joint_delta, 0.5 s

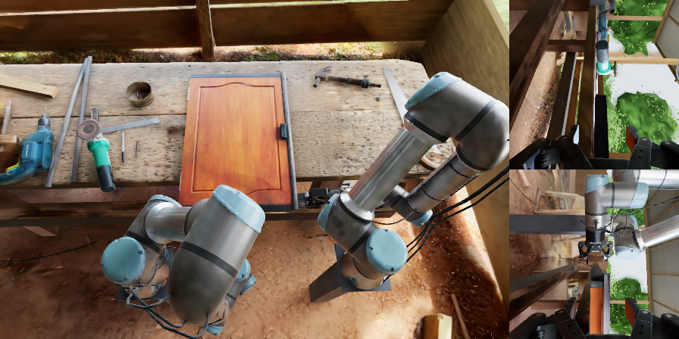R joints 43 -52 148 -96 -49 -90, 242 -167 15, -3 100 0, -1 0 100, 66. L joints -29 -51 140 -88 -64 -90, 203 211 11, 82 57 1, -1 0 100, 66. Camera -194 25 1074, 47 -3 -88, -4 -100 1

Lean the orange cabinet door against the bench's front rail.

R547504512483547500459 L548499496502543504460
